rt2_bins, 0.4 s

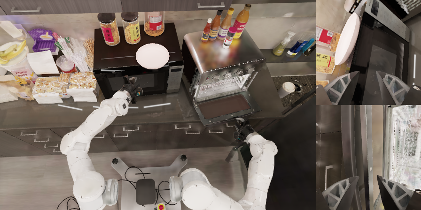R 373 -547 90, 83 12 -55, 54 8 84, 31. L 535 27 301, 81 -35 -46, -55 -23 -80, 29. Camera -48 -46 1143, 46 -3 -89, -4 -100 1

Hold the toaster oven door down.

0 158 127 138 129 136 127 148 136 117 139 153 131 122 163
